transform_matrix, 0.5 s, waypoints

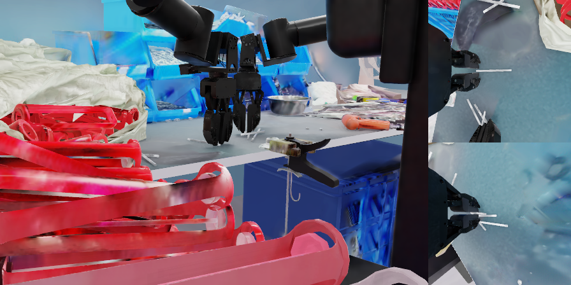R 388 -196 21, -12 18 -98, -85 -53 0, 6. L 357 -27 16, 0 0 -100, -3 -100 0, 13. Camera -336 820 239, 63 -75 -21, -77 -64 1
right matrix: 0.518 -0.848 -0.115 0.388 -0.828 -0.531 0.180 -0.196 -0.213 0.002 -0.977 0.021; gripper: 0.006
left matrix: 1.000 -0.025 -0.004 0.357 -0.025 -1.000 0.000 -0.027 -0.004 0.000 -1.000 0.016; gripper: 0.013

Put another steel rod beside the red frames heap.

right matrix: 0.690 -0.714 -0.117 0.386 -0.704 -0.700 0.121 -0.138 -0.168 -0.001 -0.986 0.056; gripper: 0.000
left matrix: 0.995 -0.098 0.011 0.361 -0.098 -0.995 -0.001 0.022 0.011 0.000 -1.000 0.058; gripper: 0.014
